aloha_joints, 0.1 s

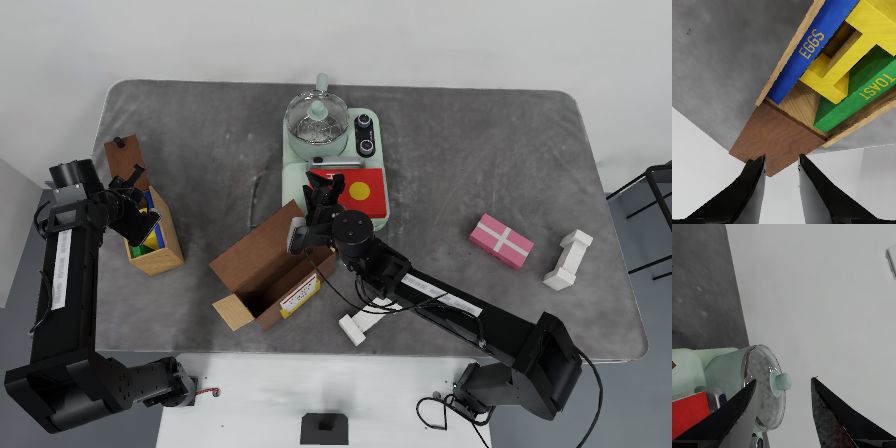R joints 50 89 61 19 18 -66, 367 42 274, 85 49 -22, 35 -21 91, 30. L joints 19 81 68 -40 3 144, 366 422 186, 56 16 -82, -71 61 -36, 17. Camera 4 11 941, 39 -3 -92, 2 -100 4
[0.330, 1.415, 1.193, -0.697, 0.061, 2.505, 0.19, 0.873, 1.561, 1.060, 0.329, 0.315, -1.149, 0.35]

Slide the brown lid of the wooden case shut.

[0.371, 1.505, 1.306, -0.697, 0.158, 2.191, 0.20, 0.873, 1.561, 1.060, 0.329, 0.315, -1.149, 0.36]
